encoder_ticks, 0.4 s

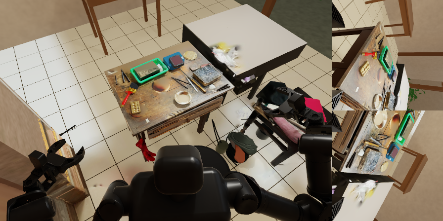R joints 32 -63 -80 -126 -43 46 55, 410 -456 308, 85 38 -36, 51 -73 45, 94. L joints 43 29 99 -143 72 57 -49, 265 433 232, 89 -39 -25, -40 -92 -1, 94. Camera -137 38 1029, 57 -2 -82, -5 -100 -1
2417,1336,1139,614,1561,2574,2678,94,2542,2383,3176,426,2869,2700,1494,94

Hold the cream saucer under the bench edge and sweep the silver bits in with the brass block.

2530,1060,1252,803,1645,2304,2600,94,2542,2383,3176,426,2869,2700,1494,94
